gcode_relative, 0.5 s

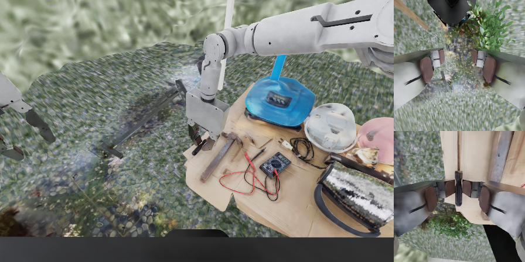R 513 -22 732, 2 5 -100, -63 -77 -5, 19. L 391 545 898, -14 -16 -98, -72 69 -1, 83. Base. Head 0 50. Camera 62 -2 1373, 64 0 -77, 0 -100 0

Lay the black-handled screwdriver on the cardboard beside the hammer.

T1 G91 G1 X-0.9 Y-0.4 Z-3.8 A-0.1 B0.0 C0.3 S18.5
T2 G91 G1 X0.0 Y0.0 Z0.0 A0.0 B0.0 C0.0 S82.5
